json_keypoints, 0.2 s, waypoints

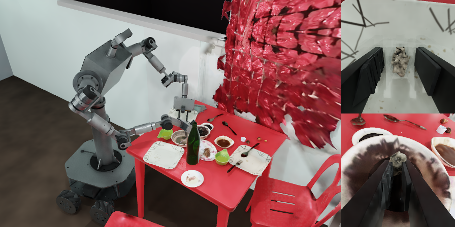R 540 65 40, 61 54 -58, 74 -64 18, 12. L 392 173 22, 6 -33 -94, -99 -16 -1, 44. Camera 893 -1480 1259, -28 78 -56, 94 34 0
{"right": {"points": [466.9, -0.6, 109.6, 528.0, 75.0, 37.4, 551.8, 54.4, 43.1]}, "left": {"points": [384.8, 213.0, 135.1, 360.7, 167.8, 22.0, 423.7, 178.2, 22.4]}}

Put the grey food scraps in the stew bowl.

{"right": {"points": [466.4, -0.1, 109.6, 522.5, 79.8, 35.9, 557.3, 49.6, 44.6]}, "left": {"points": [384.8, 213.4, 135.3, 381.0, 171.0, 22.5, 404.9, 174.9, 22.8]}}
